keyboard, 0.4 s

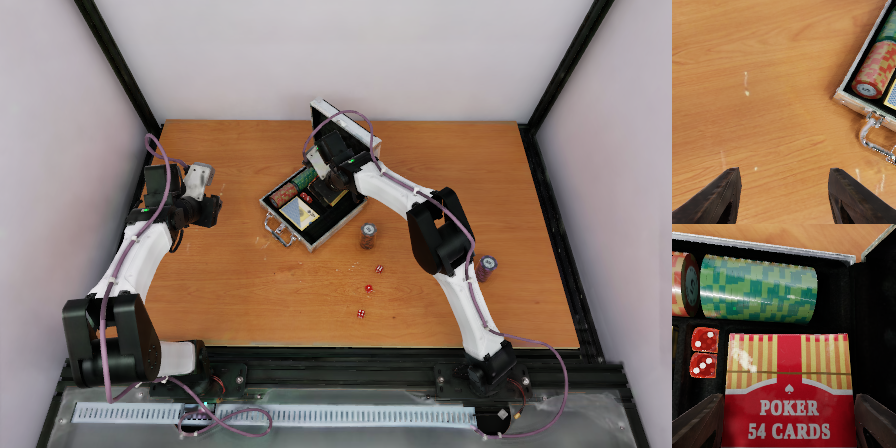R -31 890 666, -28 83 48, 69 -18 70, 65. L -302 799 546, 15 72 68, 97 2 -23, 46. Camera 952, -1 85 52, 100 1 0

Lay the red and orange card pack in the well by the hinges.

R> x10 L> x1
